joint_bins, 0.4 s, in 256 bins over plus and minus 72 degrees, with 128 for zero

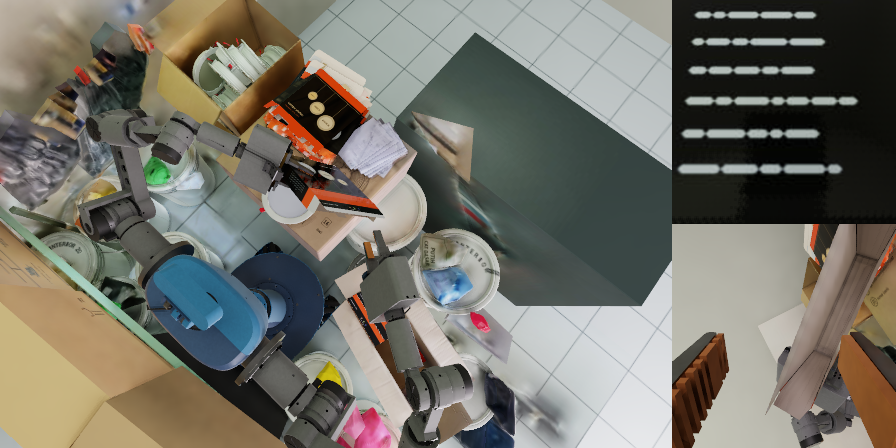R joints 52 33 -84 137 62 100, 376 -206 369, 56 79 -27, -47 3 -88, 43. L joints -48 59 -87 -139 41 41, 392 12 302, 33 -90 -28, -82 -13 -55, 41. Camera 224 -233 1113, 17 14 -98, 67 -74 1

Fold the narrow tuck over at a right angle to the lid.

125 119 127 134 129 118 163 132 120 118 119 118 184 104
